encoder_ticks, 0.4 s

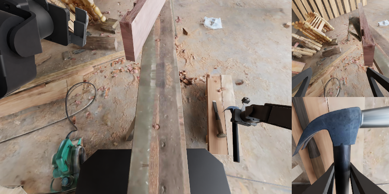R joints -39 49 97 -52 -110 -12 25, 456 -470 -252, 12 -2 -99, -30 -95 -2, 26. L joints 45 -49 -50 137 14 44 -78, 533 213 284, 95 -4 -32, -14 -94 -30, 99. Torso joints 275. Base. Camera 216 27 442, 50 0 -87, -1 -100 0
1603,2602,3152,1457,799,1916,2328,26,2555,1495,1477,3608,2211,2549,1159,99,275,0,0,2048

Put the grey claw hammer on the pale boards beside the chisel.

1625,2552,3150,1557,797,1960,2327,0,2555,1495,1477,3608,2211,2549,1159,99,275,0,0,2048
